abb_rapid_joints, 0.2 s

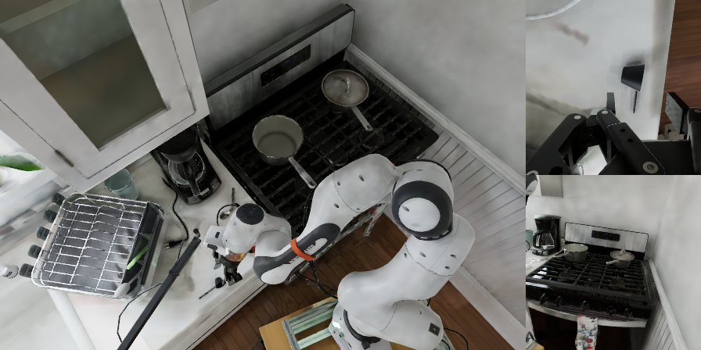R joints -50 35 86 -152 -32 157 -36, 279 365 80, -14 37 -92, -98 -17 8, 53. Camera 50 316 1198, 41 -16 -90, -37 -93 0
MoveAbsJ [-50.3,34.7,85.8,-152.0,-32.3,157.3,-35.9], vmax, fine, tool0;
g_MoveTo 52.8;

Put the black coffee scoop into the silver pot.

MoveAbsJ [-44.2,33.9,79.6,-151.7,-32.6,160.7,-35.6], vmax, fine, tool0;
g_MoveTo 52.3;
